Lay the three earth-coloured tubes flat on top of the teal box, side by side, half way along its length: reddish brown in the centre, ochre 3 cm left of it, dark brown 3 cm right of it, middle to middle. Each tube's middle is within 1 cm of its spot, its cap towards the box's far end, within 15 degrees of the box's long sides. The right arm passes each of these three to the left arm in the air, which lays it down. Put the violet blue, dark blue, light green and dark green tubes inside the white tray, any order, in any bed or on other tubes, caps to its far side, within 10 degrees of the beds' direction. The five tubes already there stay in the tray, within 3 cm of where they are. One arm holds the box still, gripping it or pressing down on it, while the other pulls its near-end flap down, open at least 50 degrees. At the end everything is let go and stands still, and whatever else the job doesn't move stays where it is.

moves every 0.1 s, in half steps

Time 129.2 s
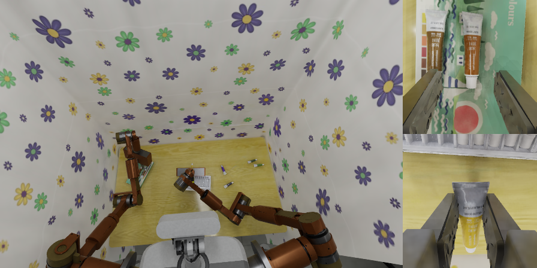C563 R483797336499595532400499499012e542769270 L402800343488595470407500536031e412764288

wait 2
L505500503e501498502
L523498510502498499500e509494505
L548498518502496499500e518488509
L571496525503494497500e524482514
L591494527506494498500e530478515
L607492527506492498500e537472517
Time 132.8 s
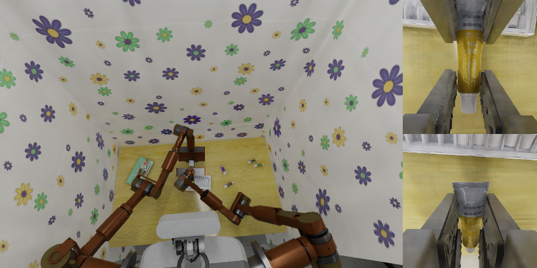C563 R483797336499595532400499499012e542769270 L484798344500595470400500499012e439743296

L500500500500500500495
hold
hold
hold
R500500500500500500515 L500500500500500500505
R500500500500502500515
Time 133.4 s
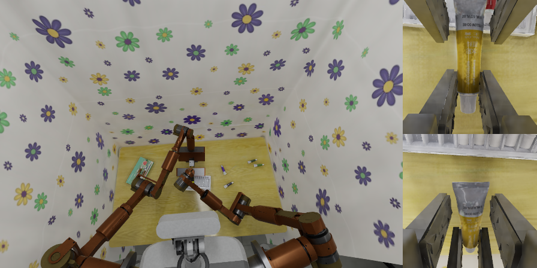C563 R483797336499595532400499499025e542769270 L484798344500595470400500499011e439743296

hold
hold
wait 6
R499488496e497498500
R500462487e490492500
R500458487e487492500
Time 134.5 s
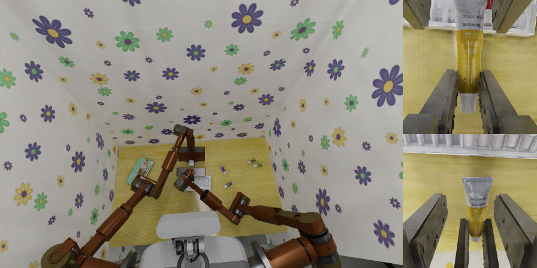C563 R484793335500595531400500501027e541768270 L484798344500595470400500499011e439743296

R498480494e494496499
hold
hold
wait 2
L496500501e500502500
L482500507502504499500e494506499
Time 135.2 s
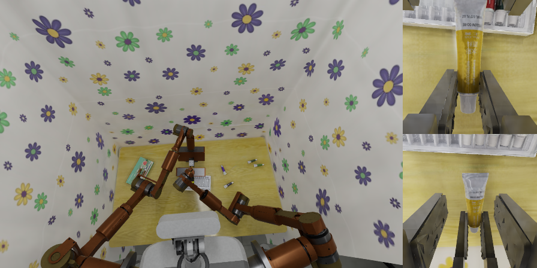C563 R484791335500595532400499500027e541767270 L483798344500595470400500499011e439743296

L466502515502508499500e487510500
L447504520502510499500e482514499
L428504525503514497500e474520500
L413506526503516497500e469526497
L399506525502516499500e466528496
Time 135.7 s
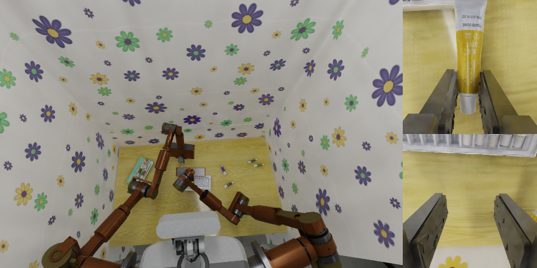C563 R484791335500595532400499500027e541767270 L465798351498596474401502514011e433748296

L385506520502514499500e462530495
L375506516503514500500e458532493
L368508509500514503500e458532493
L364508500497514503500e458530493
L364506491497512503500e458530490
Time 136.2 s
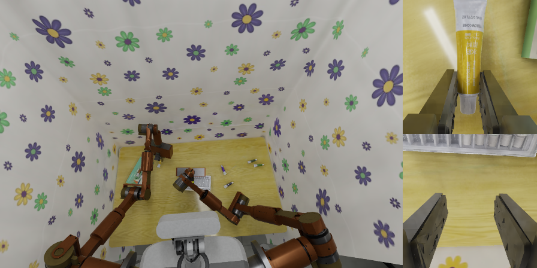C563 R484791335500595532400499500027e541767270 L430799354494596474404501529011e422755294

L368504483497510503500e457528488
L376502477497508503500e460526489
L389500474494506502500e464522490
L406500473494506502500e470518491
L423500475497504503500e474516490
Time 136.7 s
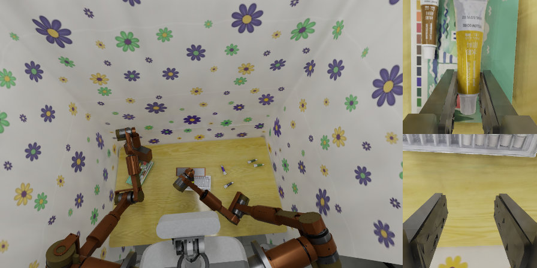C563 R484791335500595532400499500027e541767270 L400799348489595471407501537011e413761291

L444500478497502503500e481512492
L469500487e489506496
L489500496e497502500
hold
hold
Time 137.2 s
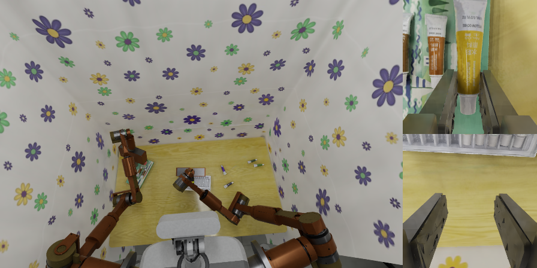C563 R484791335500595532400499500027e541767270 L394799346488595470407500537011e411763290

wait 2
L499516498e499504496
L499546496e500514484
L501550494e501514482
L502526496e501506492
L502506499
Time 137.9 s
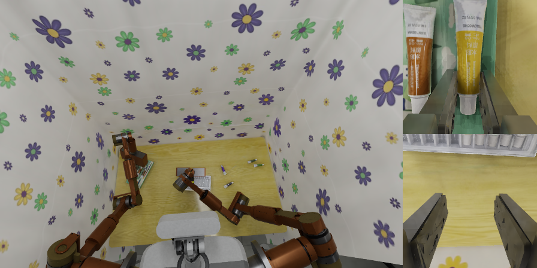C563 R484791335500595532400499500027e541767270 L394807344488594469407500537011e410765287

hold
hold
hold
L500500500499502498514
L500500500499500498509
hold
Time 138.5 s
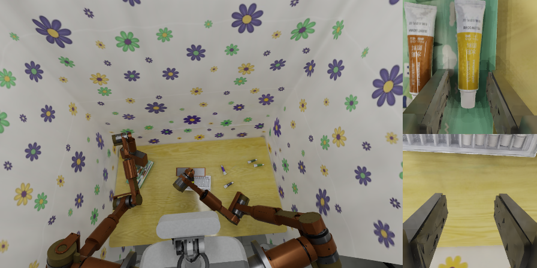C563 R484791335500595532400499500027e541767270 L394807344488595470407501537021e410765288

hold
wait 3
L501488504
L502476506
L502480506
L500482503500500500510
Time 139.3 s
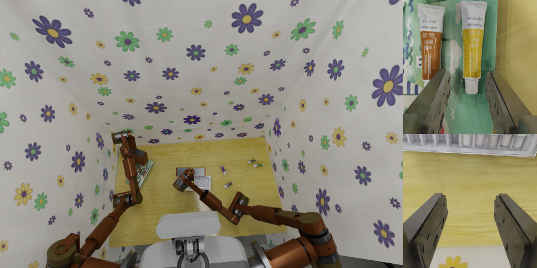C563 R484791335500595532400499500027e541767270 L395804345489595469407501537024e411764289

L498476501500502500510
L498476501
L500488500
hold
hold
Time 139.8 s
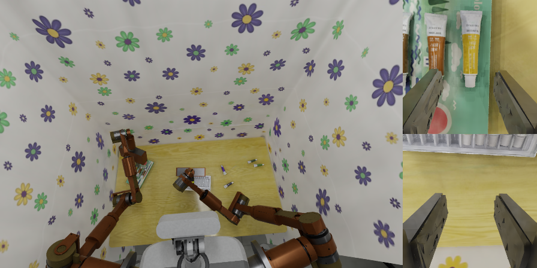C563 R484791335500595532400499500027e541767270 L395800346489595470407501538030e411763290

hold
R504500502500498500500e504502499
R517506505497496500500e506506498
R533512509493492498500e508508494
R547516514490490498500e511510494
R557520516490488498500e514514492
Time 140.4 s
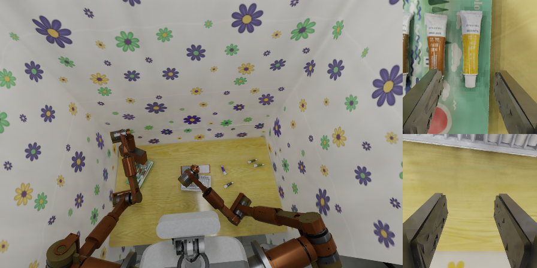C563 R491793337499596527400501492027e542769269 L395800346489595470407501538030e411763290

R568522517489486499500e517516489
R579526516489484499500e518516488
R587526515490484498500e521518488
R590526512490486498500e521516488
R590526510492486499500e520516489
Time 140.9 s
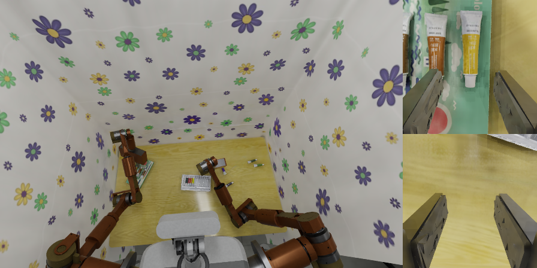C563 R514800342497598517403501476027e547773267 L395800346489595470407501538030e411763290

R587524506494486499500e520516489
R579520503494488499500e518514491
R567518500496490498500e515510493
R550512501497494497500e511508494
R528506500497498500500e506504498
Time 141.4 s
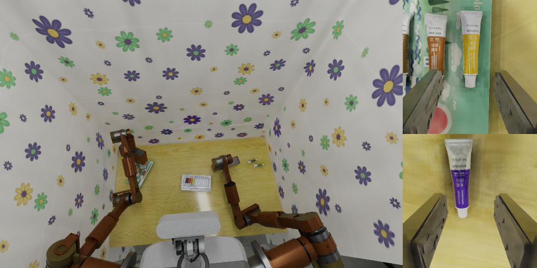C563 R531804342497599513406501467027e551776264 L395800346489595470407501538030e411763290

R510502500e502502499
hold
hold
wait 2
R501518502e504504492
R504548505e506508479
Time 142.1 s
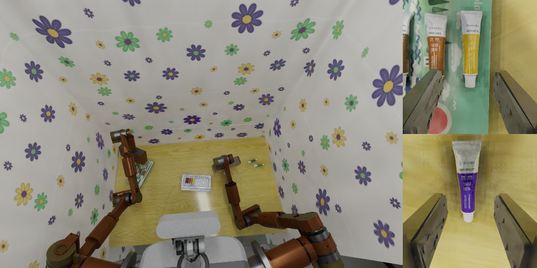C563 R532807343496599513406501467027e551777264 L395800346489595470407501538030e411763290

R503554503500498500500e505508478
R502526499e503504487
R502504499
hold
hold
hold
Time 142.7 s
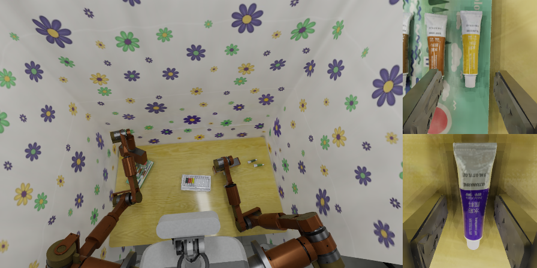C563 R533812343497599513406501466027e552778261 L395800346489595470407501538030e411763290

R500500500500500500481
R500500500500500500481
hold
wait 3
R500488500500500500505
R499476498
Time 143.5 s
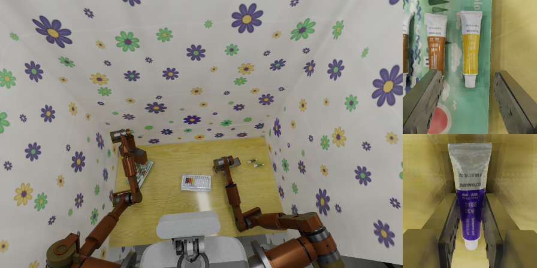C563 R533811342497599512406501466012e552777261 L395800346489595470407501538030e411763290

R500474497
R500472497e474488500
R500472500e472486500
R497472500
R499476498
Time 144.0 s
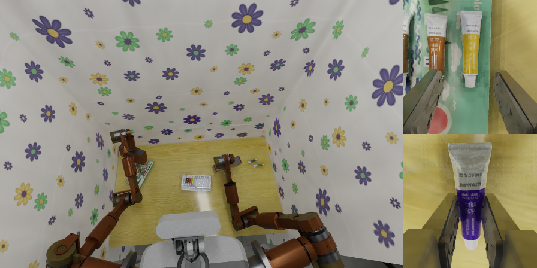C563 R533804342497599512406501466012e547775262 L395800346489595470407501538030e411763290

R500488500499546506500
R500498500497594513500
R496500498496556508500
R497500500498508501500e504502502
Re508504501
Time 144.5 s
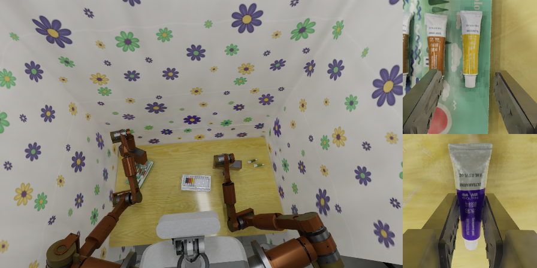C563 R533803342496599512400496506012e542772261 L395800346489595470407501538030e411763290

hold
hold
hold
R490498498e503502497
R467496494504500499500e507504497
R436494485e514508492
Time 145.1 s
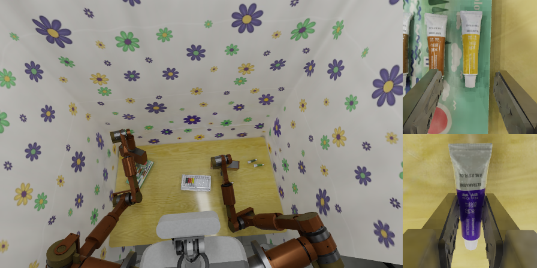C563 R529802342497599514400496507012e542772261 L395800346489595470407501538030e411763290

R417494474506498498500e517508496
R412500461506498495500e522512492
R415504453506498495500e525512496
R429508450506498495500e525512496
R446510456505500496500e519510495
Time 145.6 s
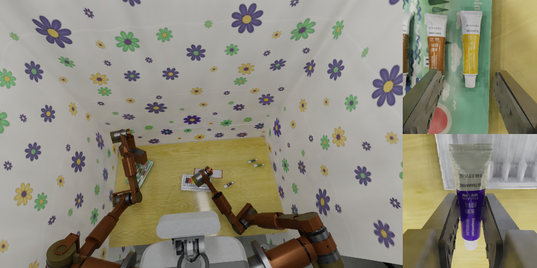C563 R505802330500598520400499506012e548775259 L395800346489595470407501538030e411763290

R470506473e513506497
R490502488e506504498
hold
hold
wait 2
R500516490e510508487
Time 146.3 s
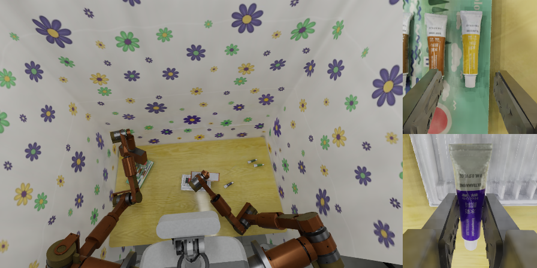C563 R503803327500598520400499506012e550776259 L395800346489595470407501538030e411763290

R502544470e524516466
R505548465e527518460
R502524480e514510479
R501506494
hold
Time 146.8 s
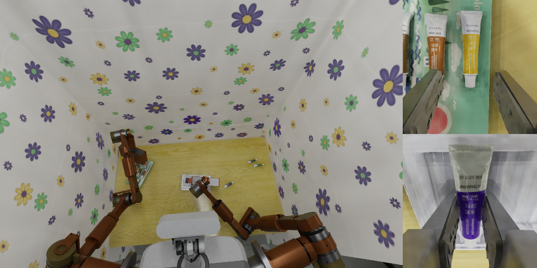C563 R504810322501598520400499506012e553778253 L395800346489595470407501538030e411763290

hold
hold
R500500500500498500514
R500500500500498500507
hold
hold
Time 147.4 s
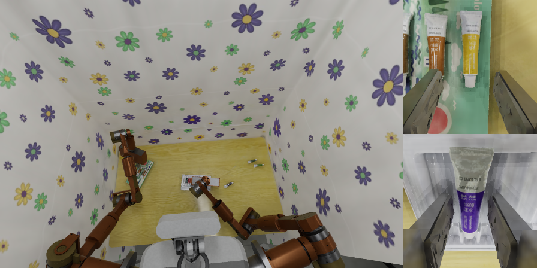C563 R504810322501598520400499506020e553778254 L395800346489595470407501538030e411763290

hold
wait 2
R500488500
R500476500
R500474500
R498478501
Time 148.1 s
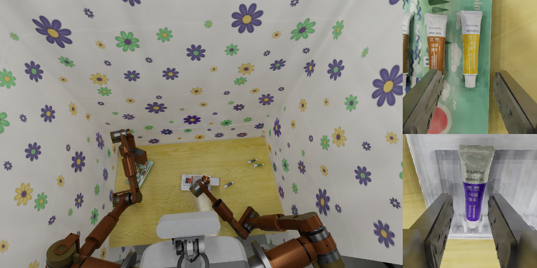C563 R504807322501598520400500506020e552778255 L395800346489595470407501538030e411763290

R500478500500500500508
R500476500500500500508
R498486501
hold
hold
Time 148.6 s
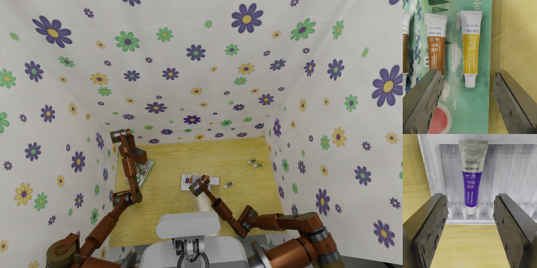C563 R504803322501598520400500505027e551777256 L395800346489595470407501538030e411763290

hold
R508500501500506500500e502502499
R530502502498524501500e503502495
R554504503495546504500e504504489
R575506501495562504500e506506485
R590506497494572502500e509508482
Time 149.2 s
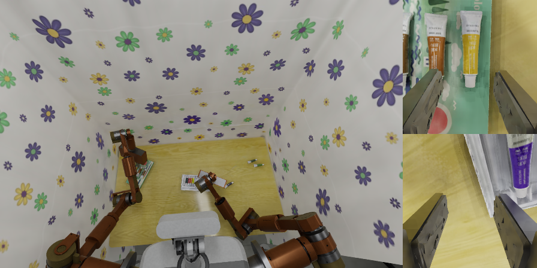C563 R517803322505599516410498544027e551778253 L395800346489595470407501538030e411763290

R596506492494576502500e509508482
R594506486496574501500e509508482
R584506483496564498500e509506485
R566504486497550497500e507504489
R538502490499530498500e504504492
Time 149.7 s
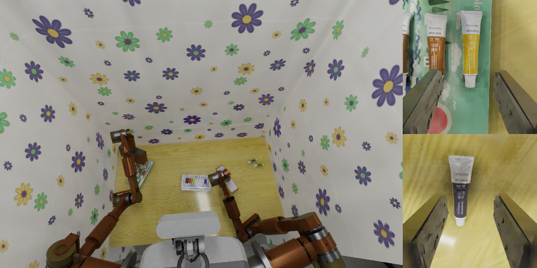C563 R538804319513599507449500586027e553779250 L395800346489595470407501538030e411763290

R515502496500510500500e502502496
hold
hold
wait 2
R504516502e508504494
R510548502e521510481
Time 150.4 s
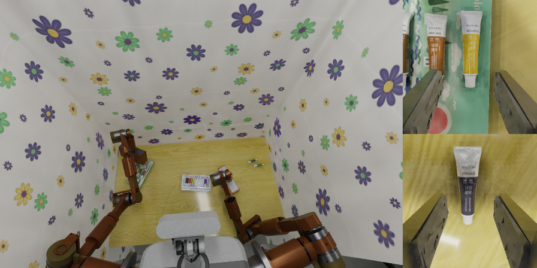C563 R540807319513599507452500588027e554780249 L395800346489595470407501538030e411763290

R513554500e524512478
R509526498e512506490
R503504500
hold
hold
hold
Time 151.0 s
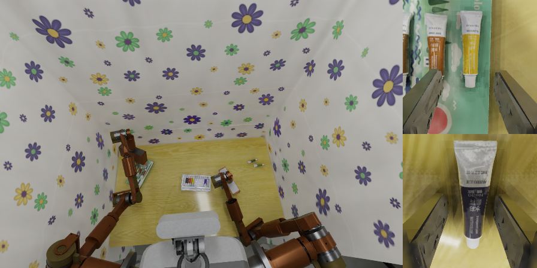C563 R541813319513599506452500588027e557781246 L395800346489595470407501538030e411763290

R500502500500500500481
R500500500500500500481
hold
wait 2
R500502500500500500505
R499488498
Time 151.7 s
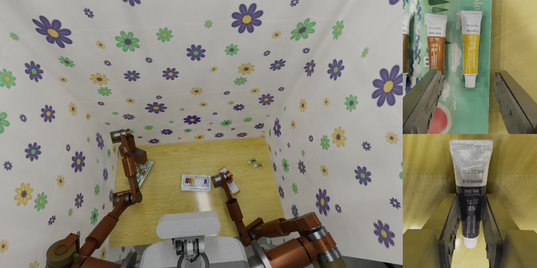C563 R541812319513599506452501588012e557781246 L395800346489595470407501538030e411763290

R499476498
R497472500
R497472500e505500522
R497472500e506502523
R498472501
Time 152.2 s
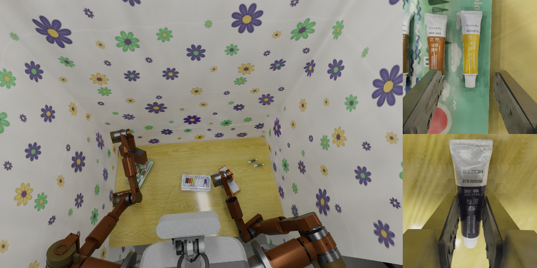C563 R541805318513599506452501588012e557781250 L395800346489595470407501538030e411763290

R498476501
R498488501
hold
hold
hold
R488502504500492500500e498498501
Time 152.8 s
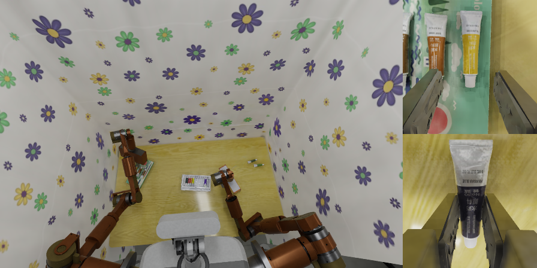C563 R541803318513599506452501588012e556780252 L395800346489595470407501538030e411763290

R457502517501470502500e492496509
R417502528504444502500e485490520
R387502535506426501500e480486526
R371502532506416498500e475484530
R371498525507416497500e475482530
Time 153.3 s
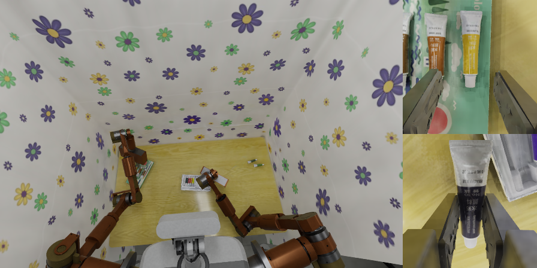C563 R514804326506598517409499541012e552777257 L395800346489595470407501538030e411763290

R385498516509426495500e479484528
R407500509507442497500e484486521
R444500504505464496500e489490512
R480498501502488499500e494496505
hold
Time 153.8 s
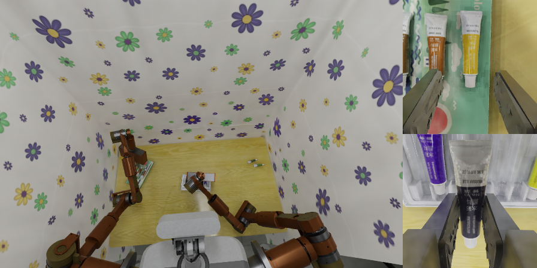C563 R498804328501597523400500505012e548775261 L395800346489595470407501538030e411763290

hold
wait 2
R498516491e505504491
R497544474e516512472
R499548470499502498500e516514469
R502524483e507506487
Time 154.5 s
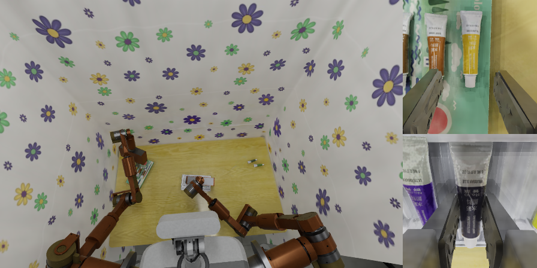C563 R497811323502598522400500506012e550776257 L395800346489595470407501538030e411763290

R500506497
hold
hold
hold
R500500500500500500514
R500500500500500500507
